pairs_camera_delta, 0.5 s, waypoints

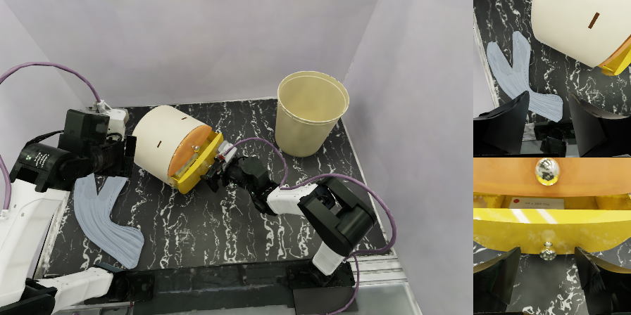R -89 33 846, -84 -38 38, 53 -73 44, 79. L -308 16 671, -5 -14 99, 99 15 7, 58. Camera 869, -1 -52 -85

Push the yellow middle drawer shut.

R: position x=-30 y=-18 z=+9 rotation rx=-0.5 ry=+0.1 rz=+0.4 grip=+1 | L: position x=-70 y=+12 z=-19 rotation rx=+11.1 ry=-2.3 rz=-14.3 grip=-1
